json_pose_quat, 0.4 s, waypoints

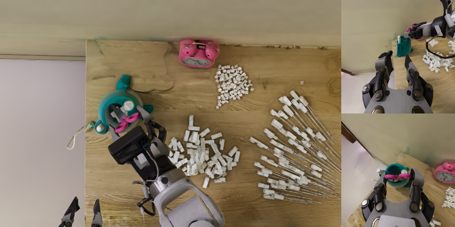R 542 168 145, 73 51 -46, 56 -83 -2, 61. L 375 243 167, 98 -14 -17, -14 -99 0, 30. Camera 612 150 949, -7 -9 -99, 1 -100 9
{"right": {"position": [0.542, 0.168, 0.145], "rotation": [0.163, -0.817, -0.247, -0.495], "gripper": 0.061}, "left": {"position": [0.375, 0.243, 0.167], "rotation": [0.045, 0.764, -0.054, 0.642], "gripper": 0.030}}

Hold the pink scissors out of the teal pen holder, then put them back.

{"right": {"position": [0.537, 0.160, 0.196], "rotation": [0.165, -0.817, -0.246, -0.494], "gripper": 0.020}, "left": {"position": [0.375, 0.244, 0.167], "rotation": [0.045, 0.764, -0.054, 0.641]}}
